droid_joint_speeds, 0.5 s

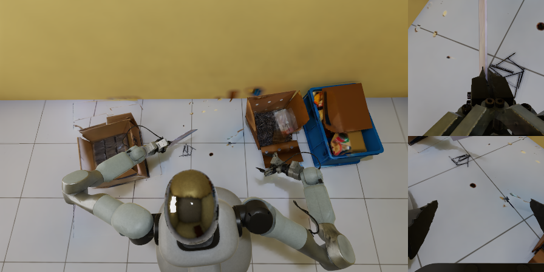R joints -119 35 65 100 35 8 -58, 276 -369 358, 47 67 -58, 81 -59 -2, 92. L joints -4 -32 80 -90 -47 -2 8, 481 156 241, 42 -57 -70, -89 -40 -21, 2. Camera 35 -37 1621, 32 -2 -95, -9 -100 -1

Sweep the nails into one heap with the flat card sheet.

[0.00, 0.00, 0.00, 0.00, 0.00, 0.00, 0.00, 0.00, 0.58, 0.21, -0.20, 0.10, -0.59, -0.91, -0.01, 1.00]
